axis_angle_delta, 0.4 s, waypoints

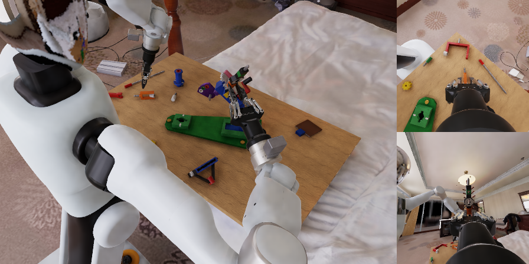R 406 -174 462, 40 84 36, 91 -41 -4, 20. L 467 343 176, -18 19 -96, 68 74 2, 31. Camera -198 -616 1003, 52 49 -70, 69 -72 0

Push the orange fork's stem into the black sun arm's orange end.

right position: -0.1 0.1 -0.1; rotation: 0.69 -0.18 0.70 0.2; gripper: 0.0
left position: -1.1 1.1 -6.1; rotation: -0.15 0.21 0.97 1.7; gripper: 3.2
